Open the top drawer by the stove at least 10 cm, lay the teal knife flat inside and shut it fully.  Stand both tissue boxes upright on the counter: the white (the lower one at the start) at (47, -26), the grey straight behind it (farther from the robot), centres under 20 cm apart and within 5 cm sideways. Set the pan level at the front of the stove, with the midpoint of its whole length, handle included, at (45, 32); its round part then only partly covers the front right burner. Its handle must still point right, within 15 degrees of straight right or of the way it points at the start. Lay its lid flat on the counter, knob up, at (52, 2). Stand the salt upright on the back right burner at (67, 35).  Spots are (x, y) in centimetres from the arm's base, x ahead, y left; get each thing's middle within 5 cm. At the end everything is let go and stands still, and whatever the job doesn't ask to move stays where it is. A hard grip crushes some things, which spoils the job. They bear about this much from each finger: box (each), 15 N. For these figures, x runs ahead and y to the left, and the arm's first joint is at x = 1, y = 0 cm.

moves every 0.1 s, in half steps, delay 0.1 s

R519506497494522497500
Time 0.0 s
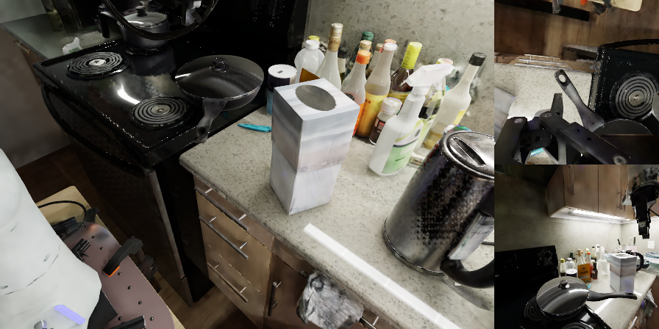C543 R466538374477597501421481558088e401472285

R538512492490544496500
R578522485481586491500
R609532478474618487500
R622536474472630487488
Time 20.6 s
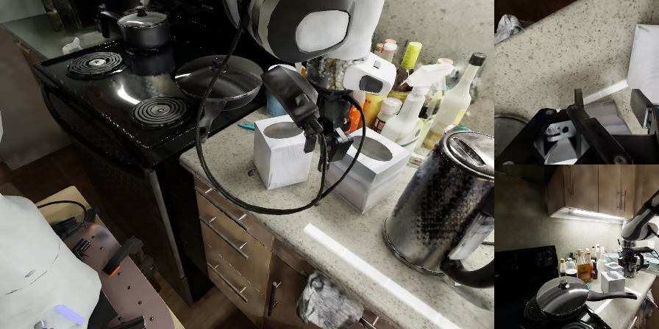C543 R532597360500600501465499594052e438472316

R438464638500508500500
R431486655498508500500
R436502649498508500500
R444508639498508502500
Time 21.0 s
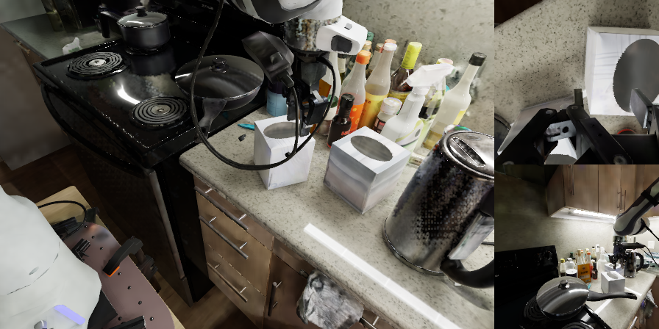C543 R523591378500600501467499594052e435472317

R466520606498508502500
R483528578496508501500
R499530544496506499500
R508526524496504499500
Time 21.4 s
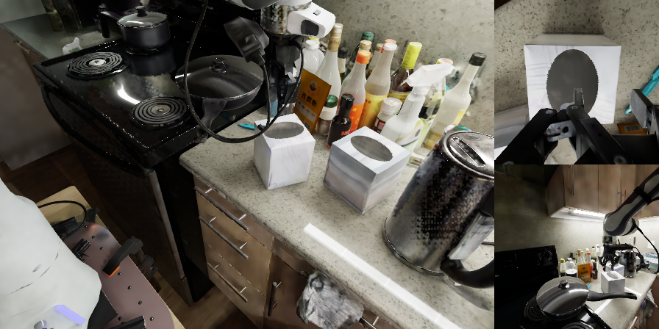C543 R515592395499600502469498595052e436473321

R512520510
R513514508
R511512506
R511510506
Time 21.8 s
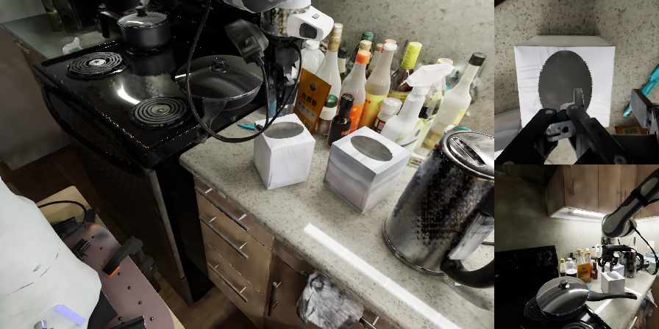C543 R515593395499600502470498595052e437473323

R509510506
R507510505
R505506505
R503502505
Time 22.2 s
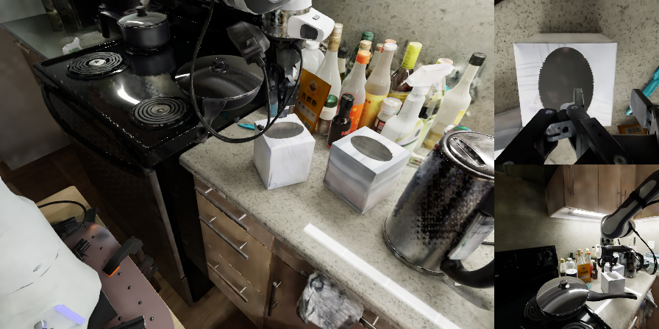C543 R516594395499600500471500596052e438474323

hold
hold
hold
hold
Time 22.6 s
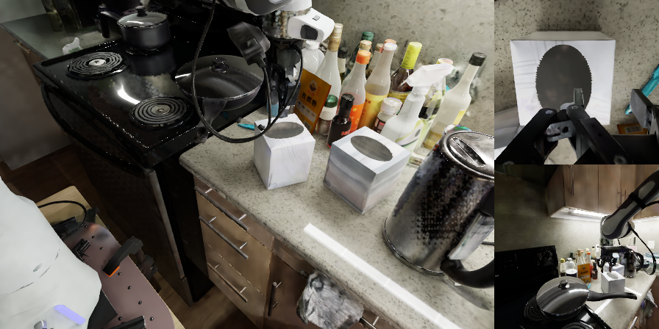C543 R517595396500600500471500596052e439474324

hold
R496520497
R493542495
R493552495
R493554495
R493540495
R495524495
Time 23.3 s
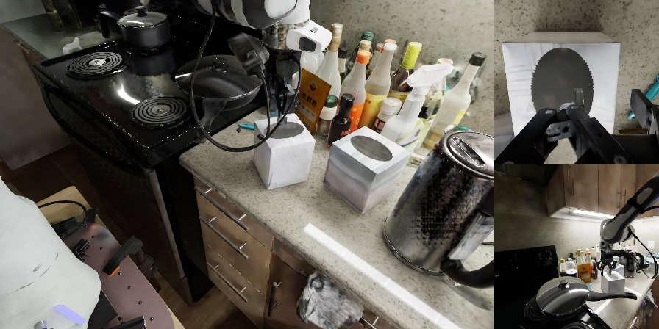C543 R516601396500600500470500596052e441475325

R495510495
R495504495
R495502495
R495502495
R495502495
R495502495
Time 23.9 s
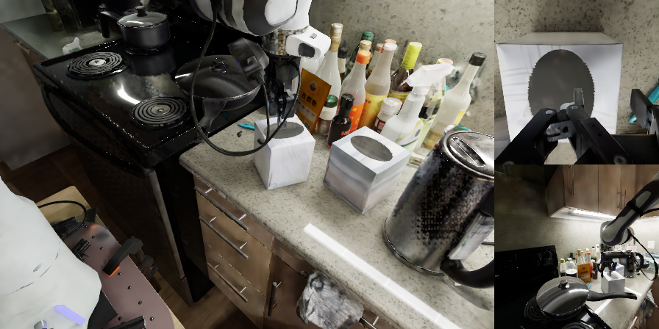C543 R516603396500600500470500596052e442476326

R495500495
R496498497
R498496498
R498494498
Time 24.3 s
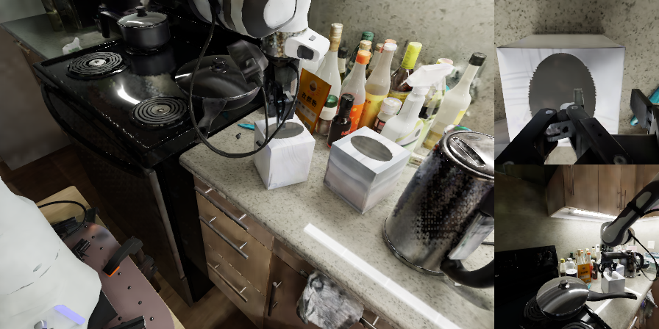C543 R516603396500600500470500596052e442476326

R498494498
R498496498
hold
hold
hold
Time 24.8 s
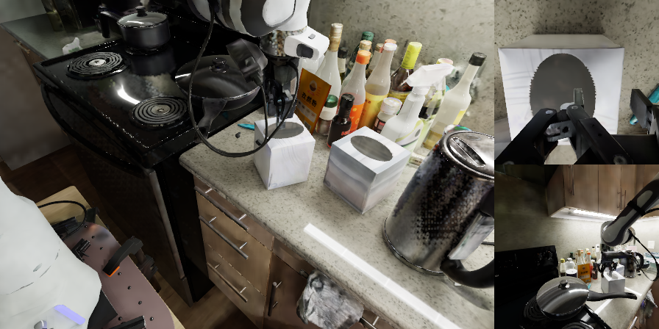C543 R516603396500600501470500596052e441475326

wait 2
R502516500
R502532500
R502534500
R504536503
R505528505500500500478
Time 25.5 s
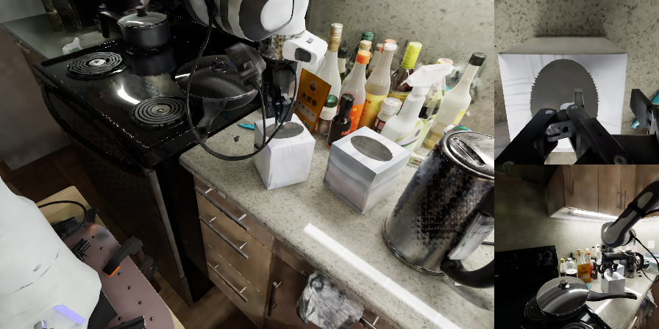C543 R515605395500600500470500596052e442476326

R507522507500500500478
R505516517489500496482
R502512527477500494492
R502510527467500490500
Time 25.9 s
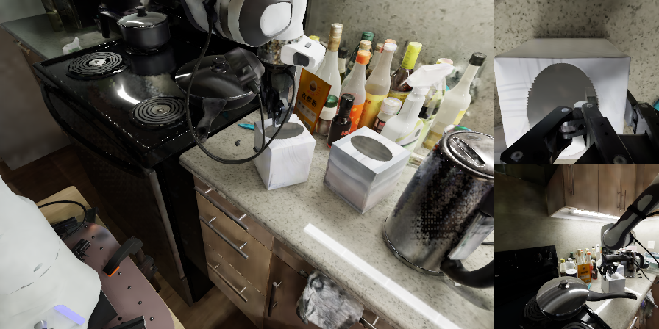C543 R514607395503600496470504595030e443476328

R506508525463500492500
R511508518465502492500
R518510511468502495500
R519506509478502496500
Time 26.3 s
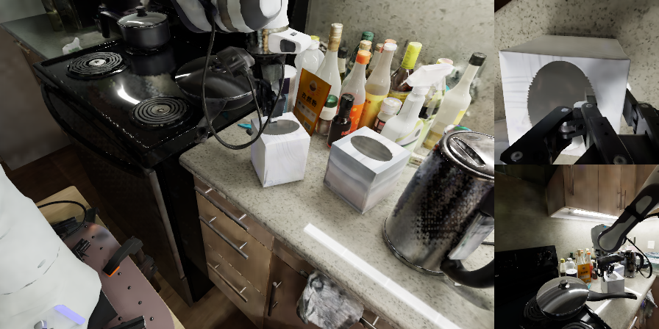C543 R513606397508598481471520593030e443478331

R519502507486502500500
R517492505492502501500
R515482505493502503500
R513468506
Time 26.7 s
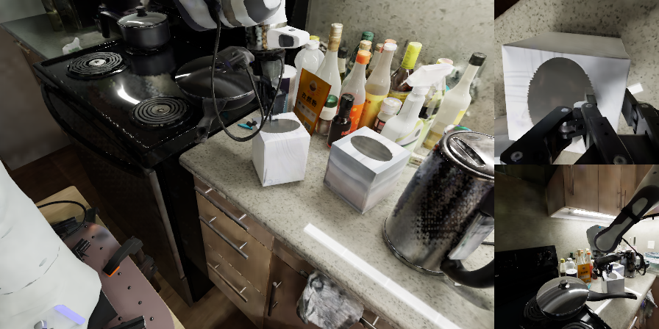C543 R514605397509596475472526592030e444479333

R509458506
R505452507
R501450504
R499462504
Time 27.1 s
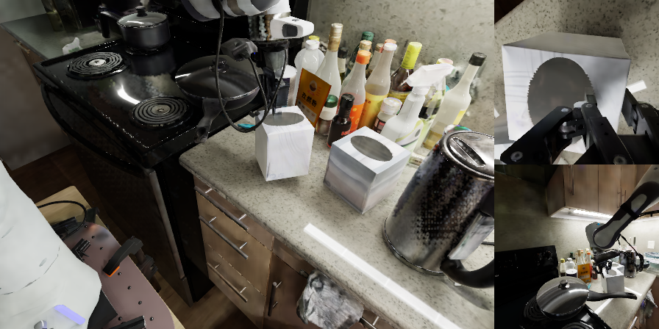C543 R515599397510596474473528592030e443478333

R497476504
R495490505499496506500
R495498505499496506500
R495500505499496506500
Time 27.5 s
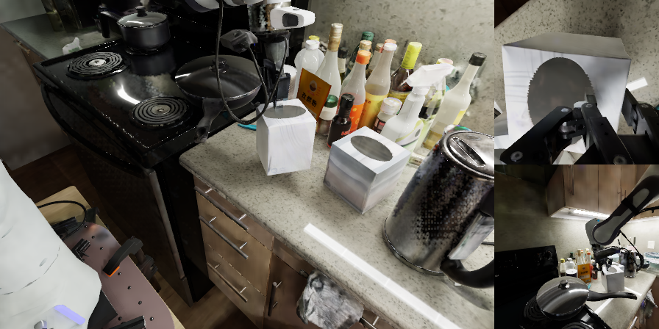C543 R516597397511596474473528592030e442477332

R497500506499498506500
R499500506
R501500506
R501504506
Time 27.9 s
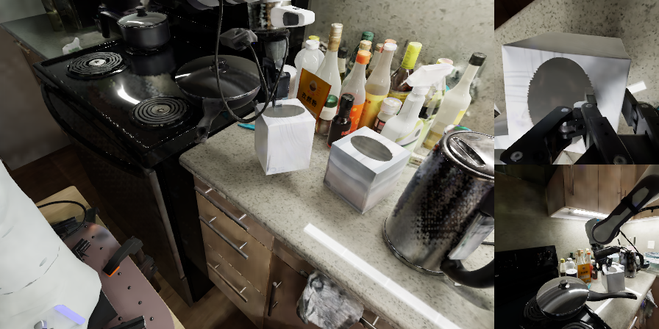C543 R515596397509596473472528592030e442477332

R501506504
R502506502
R502504502
hold
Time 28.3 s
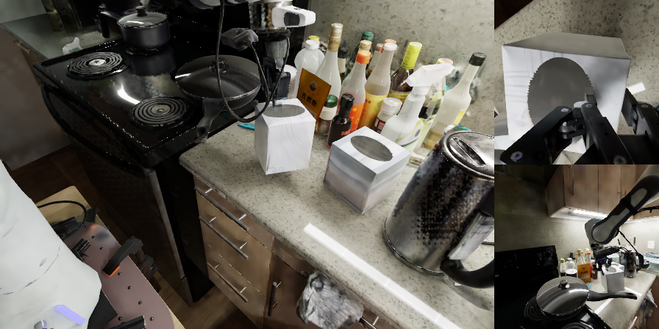C543 R515596398508596473471528592030e442478332

hold
hold
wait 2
R506500475502496500500
R513500449502490500500
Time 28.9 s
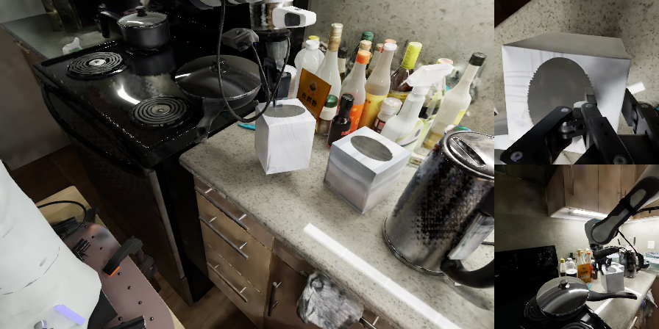C543 R515597398508596473471528592030e442478332

R528500397504480503500
R539500354506470501500
R542496337508468499500
R538492338509468497500
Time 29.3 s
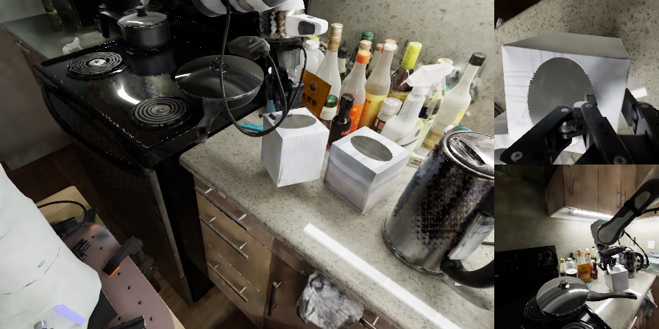C543 R521598386508596474462527589030e442476328

R535490352507468497500
R535490364507466495500
R538492381505468495500
R543494392503468494500
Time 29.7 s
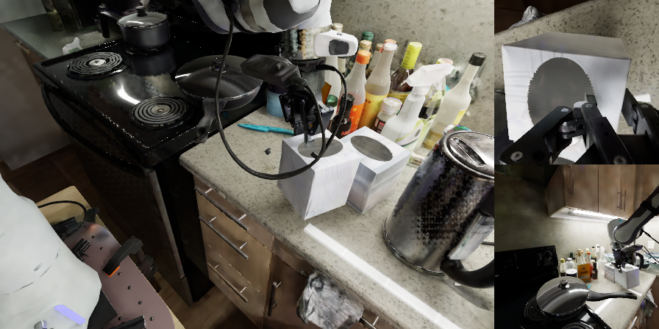C543 R529597365509597478450524583030e439473320

R535496415503474494500
R527496434503478492500
R513496458501484492500
R502496474501488494500
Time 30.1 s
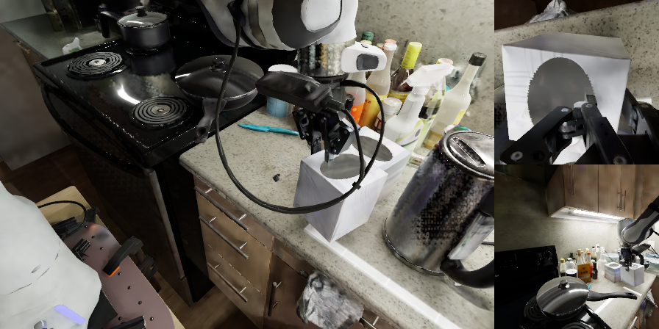C543 R536597353512597481442522578030e438472316

R494496485501492494500
R493494491501494494500
R493494491501494494500
R493494491501494492500
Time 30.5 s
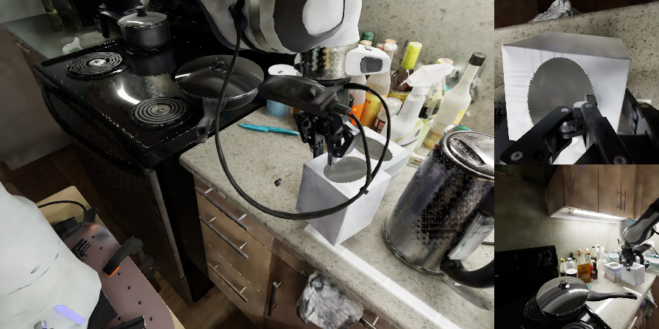C543 R536597351512597481440522577030e438472316

R493494491501494492500
R494494489501496494500
R495496491
R497496493
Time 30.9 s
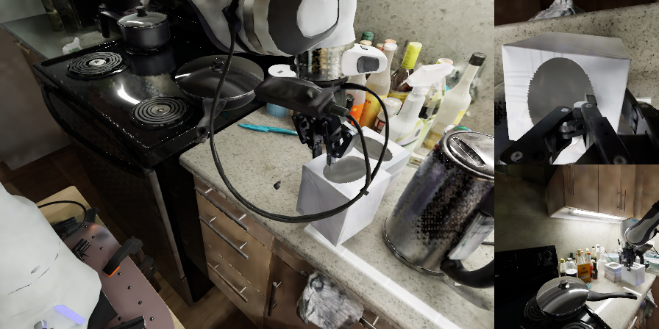C543 R536597351514597482439523575030e436472315

hold
hold
R504502503
R504502503
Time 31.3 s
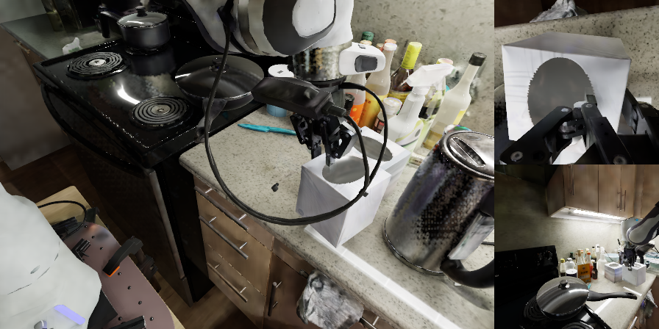C543 R535596350515597482439524575030e435471314

R504502503
R504502503
R504502503
R504502503
R504502503
R504518501502500502500
R506534499504500503500
R507544497505500505500
R505552497507500505500
R502540498507498505500
R498526500505500505500
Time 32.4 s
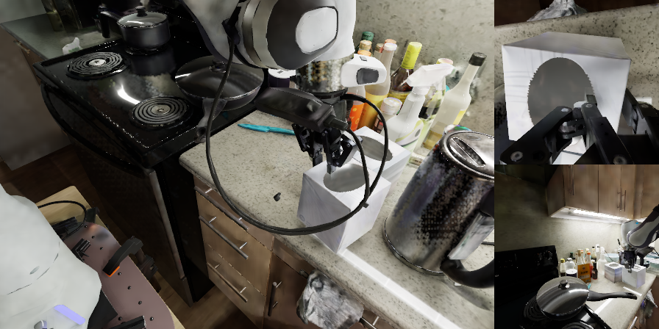C543 R536602349515598483438522576030e438472315

R496514501505500505500
R495506503
R497508504506500503500
R498516502506500503500
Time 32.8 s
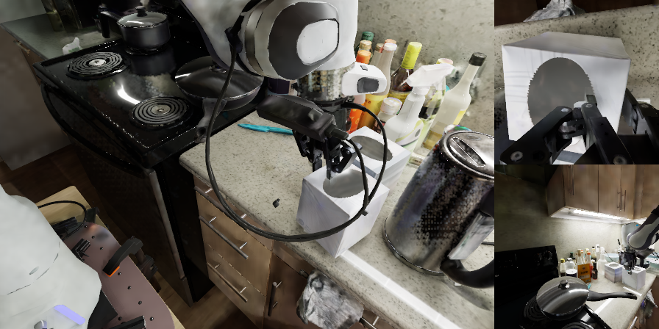C543 R536603349514598484438521576030e440473316

R500520500
R498522498
R498518498
R498512498
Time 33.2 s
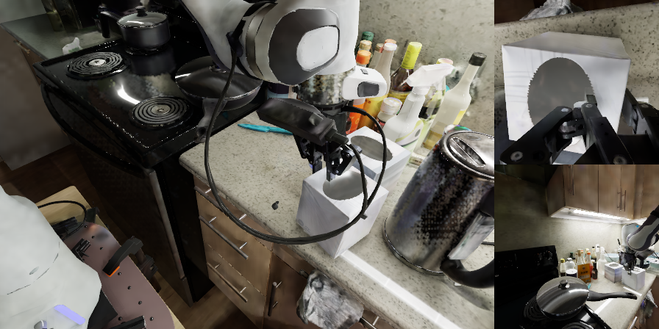C543 R537606349513598485438520576030e441473316

R496506499514508513500
R496504499527518523500
R498502498527516523500
R501500496523510520500
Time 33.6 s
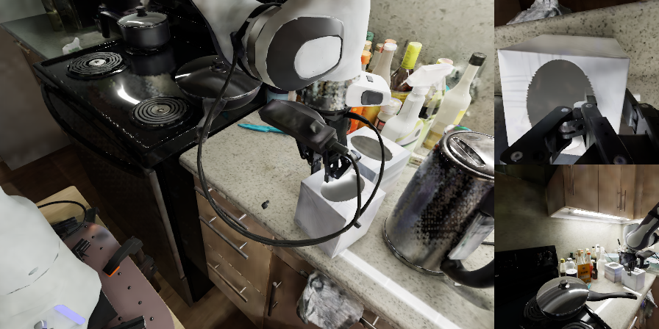C543 R536606349508599492441511580030e442473316

R500500500514504515506
R497500506506500511506
R497498508503500509515
R497498508501500506510
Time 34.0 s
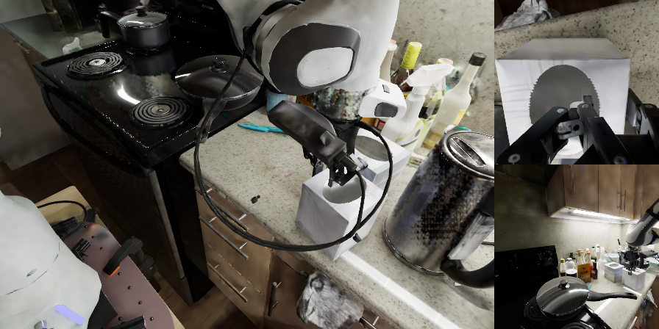C543 R536606348503600499443502582037e443474316

R497498508501500506507
R497500508
R497500508
R497500508
R497500508
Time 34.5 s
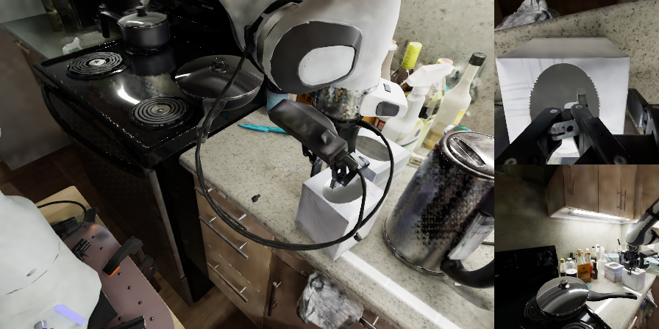C543 R536606348502600500443502582046e443474316

R497500508
R499502506
R499502504
hold
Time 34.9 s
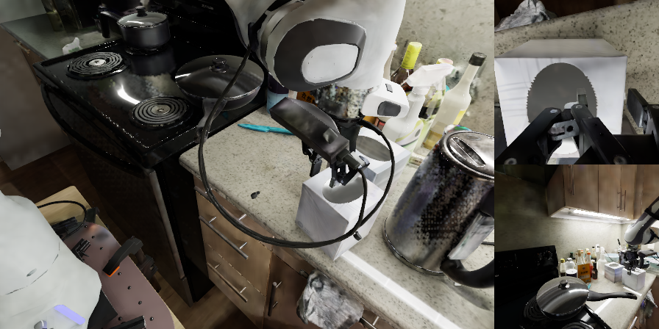C543 R536606349500600500443500582046e443474316

hold
hold
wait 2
R504476501
R508456503
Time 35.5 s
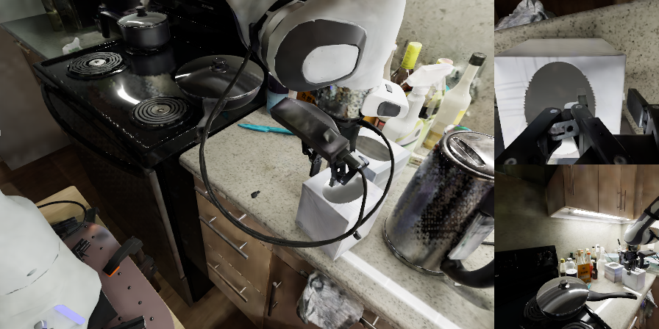C543 R536606349500600500443500582046e443474316

R498434500504508503500
R483418495509518508500
R450424483515538517500
R425436473522556526500
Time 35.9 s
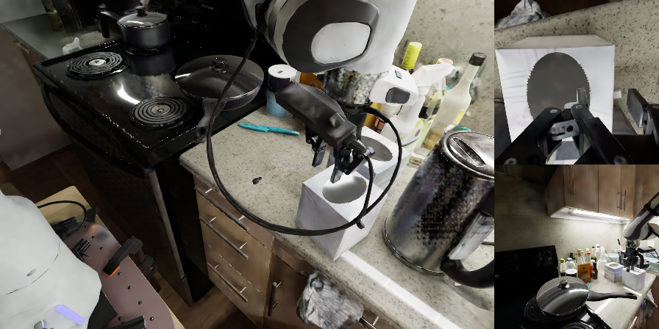C543 R536599351496600503446496584046e441473315

R410464469523570532491
R400486467522578536491
R399516473518582540483
R400534477515584541490
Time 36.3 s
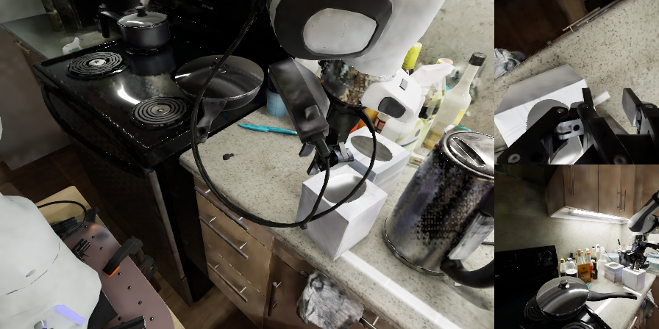C543 R523593348480596521484476596034e435471310

R408548482513584543485
R415556486509584544493
R421560487507584544489
R427564488504584545495
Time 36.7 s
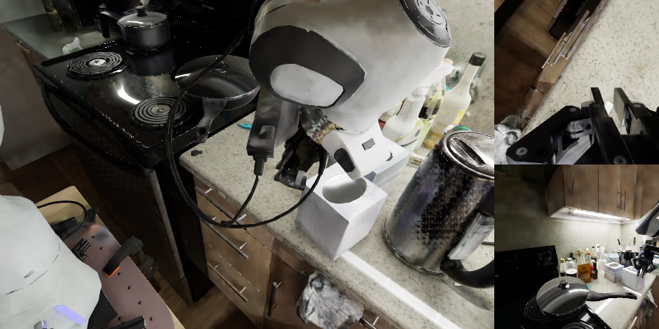C543 R513600348472589536523469592018e435471309

R431568486502584545491
R436570485501584545495
R440572486499582542492
R442574486497582542495
